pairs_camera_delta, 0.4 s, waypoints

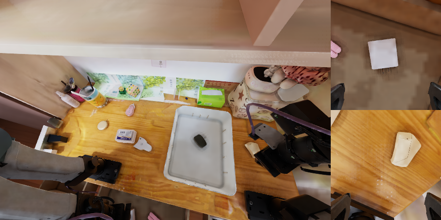R 354 157 377, 18 45 87, 86 -50 8, 77. L -196 447 449, 11 74 66, -99 14 1, 89. Camera 744, -9 -48 -87

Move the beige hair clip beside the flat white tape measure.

R: position x=+37 y=-18 z=+42 rotation rx=+7.7 ry=-3.1 rz=+12.0 grip=+1 | L: position x=+6 y=+19 z=+27 rotation rx=-2.8 ry=-2.4 rz=-6.9 grip=+1
